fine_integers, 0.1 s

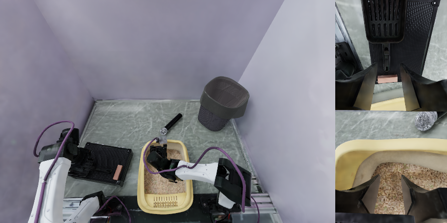R 264 40 86, 84 26 -48, 19 -96 -18, 44. L 173 380 186, 16 38 -91, 98 -17 10, 45. Camera -50 -2 858, 63 -4 -78, -3 -100 3
26402,4001,8646,-25037,-1137,-14348,4400,17329,37955,18603,-21978,-18906,-5660,4541

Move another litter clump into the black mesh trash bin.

26813,4197,6353,-24874,-1051,-14349,4300,17325,37939,18588,-21999,-18889,-5654,4550
